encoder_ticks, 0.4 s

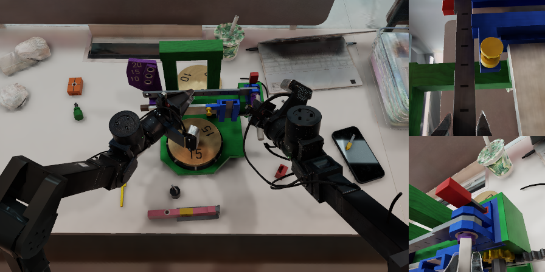R joints 23 99 63 16 -3 42, 473 -86 200, 83 44 -35, 12 -75 -65, 9. L joints -20 109 52 58 17 92, 478 76 199, 80 -60 -1, 0 1 -100, 18. Camera 17 -5 862, 48 4 -88, 11 -99 1
2315,3173,2765,2231,2008,2530,9,1823,3292,2644,2710,2237,3096,18

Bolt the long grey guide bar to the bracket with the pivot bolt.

2268,3226,2663,2539,1865,2880,5,1823,3292,2644,2710,2237,3096,3
